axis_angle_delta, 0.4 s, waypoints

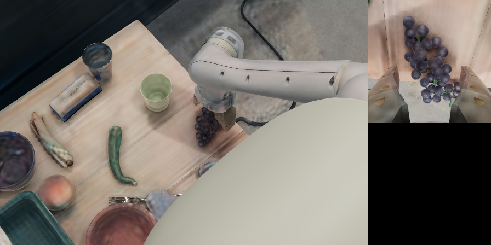R 489 -357 31, 0 0 -100, 100 5 0, 103. Camera 118 85 1266, 30 -27 -91, -68 -74 0

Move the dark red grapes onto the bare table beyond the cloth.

position: 0.0 0.0 -1.3; rotation: 0.30 0.88 -0.36 0.1; gripper: 6.2
